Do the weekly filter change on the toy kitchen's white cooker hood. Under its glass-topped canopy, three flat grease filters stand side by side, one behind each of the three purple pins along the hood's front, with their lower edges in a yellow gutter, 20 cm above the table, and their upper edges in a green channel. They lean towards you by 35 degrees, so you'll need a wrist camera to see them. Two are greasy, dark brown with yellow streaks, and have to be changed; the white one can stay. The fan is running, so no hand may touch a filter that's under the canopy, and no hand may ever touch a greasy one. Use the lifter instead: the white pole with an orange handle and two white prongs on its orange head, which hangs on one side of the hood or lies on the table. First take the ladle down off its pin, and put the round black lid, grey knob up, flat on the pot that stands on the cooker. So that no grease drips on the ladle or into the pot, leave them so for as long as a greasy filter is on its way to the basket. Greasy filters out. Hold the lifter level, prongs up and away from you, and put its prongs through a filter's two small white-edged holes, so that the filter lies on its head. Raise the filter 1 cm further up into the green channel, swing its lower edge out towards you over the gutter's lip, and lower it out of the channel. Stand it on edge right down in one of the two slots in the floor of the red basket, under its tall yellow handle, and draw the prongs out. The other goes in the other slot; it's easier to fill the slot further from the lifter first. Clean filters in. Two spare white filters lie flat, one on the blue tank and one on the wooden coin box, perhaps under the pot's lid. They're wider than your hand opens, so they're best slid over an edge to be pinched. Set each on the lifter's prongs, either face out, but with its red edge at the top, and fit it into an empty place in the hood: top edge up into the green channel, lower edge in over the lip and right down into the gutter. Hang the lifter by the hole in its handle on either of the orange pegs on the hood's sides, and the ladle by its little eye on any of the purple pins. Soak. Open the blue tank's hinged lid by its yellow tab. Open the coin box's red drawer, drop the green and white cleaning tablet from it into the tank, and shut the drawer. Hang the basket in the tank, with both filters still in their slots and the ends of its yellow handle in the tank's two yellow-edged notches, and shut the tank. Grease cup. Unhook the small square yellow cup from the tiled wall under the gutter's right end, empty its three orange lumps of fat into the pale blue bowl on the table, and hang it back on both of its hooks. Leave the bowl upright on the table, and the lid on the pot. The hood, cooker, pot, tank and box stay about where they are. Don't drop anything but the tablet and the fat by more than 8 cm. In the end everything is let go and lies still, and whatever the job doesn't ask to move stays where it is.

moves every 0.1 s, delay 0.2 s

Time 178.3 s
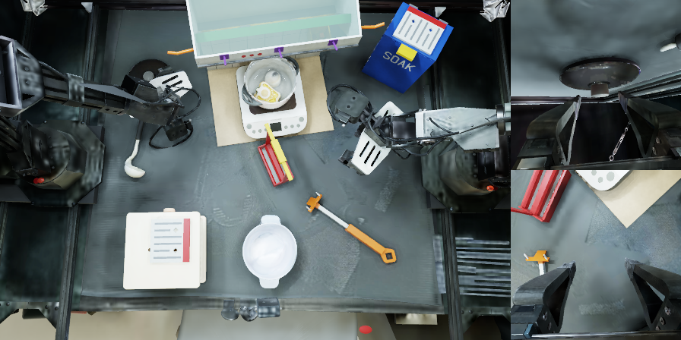C579 R551697303466594511556511582064 L436711351464570562413499451049

L496502504501499500460
L498500502500499500464
L498499502500499500477
L498499502500499500478
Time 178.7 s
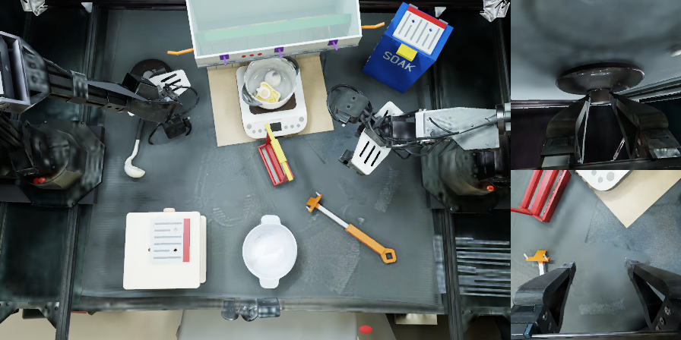C579 R551697303466594511556511582064 L435712352464569562413499451023

L498499502500499500478
L502487502501499499490
L506474503501499498490
L515466499501504497490
L521465495500508497490
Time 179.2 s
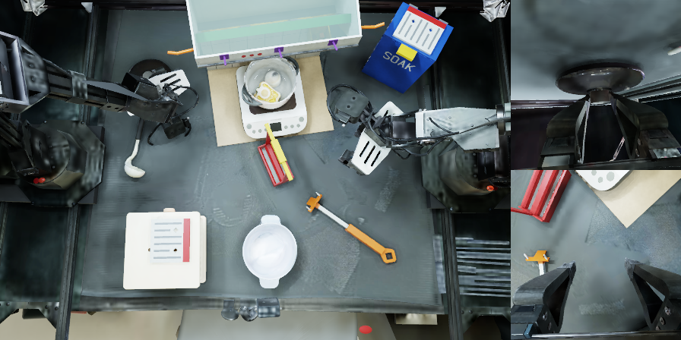C579 R551697303466594511556511582064 L435710352463570562413498450023

L535470484499518498490
L548474476498525498490
L556474471498529499490
L558472470499531498490
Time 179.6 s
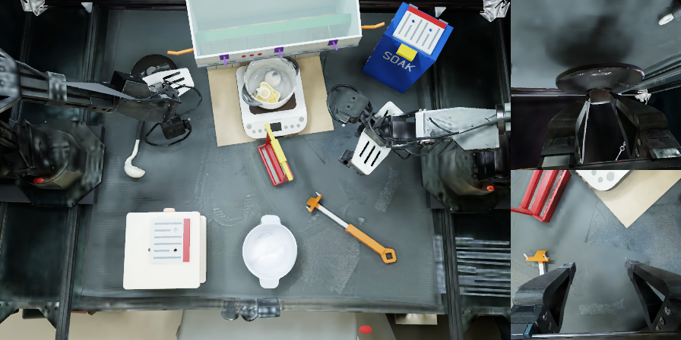C579 R551697303466594511556511582064 L445701348475571566406497467023

L556470470499530497490
L556467470500529497490
L556464471501528496490
L556462472502527495490
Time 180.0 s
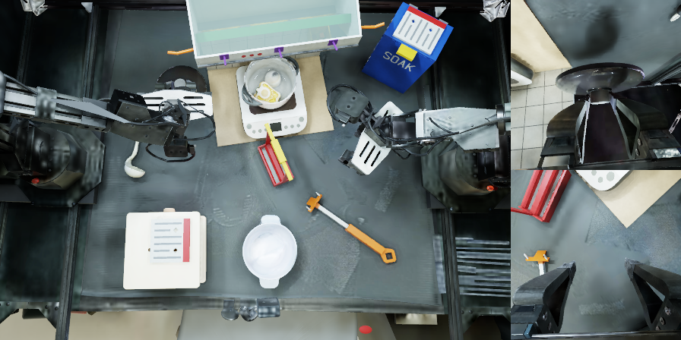C579 R551697303466594511556511582064 L463693337500573569400495505023

L554465477503525494490
L554467481503523494490
L550476499503515495490
L547485514502508496490
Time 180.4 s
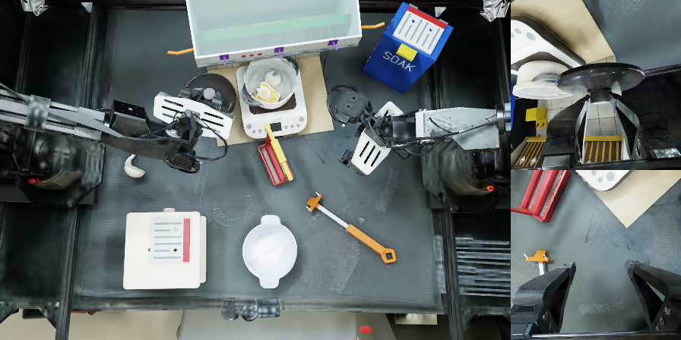C579 R551697303466594511556511582064 L481684329523571566407498536023

L542494524501502497490
L541497531500499497490
L536498527
L532498524
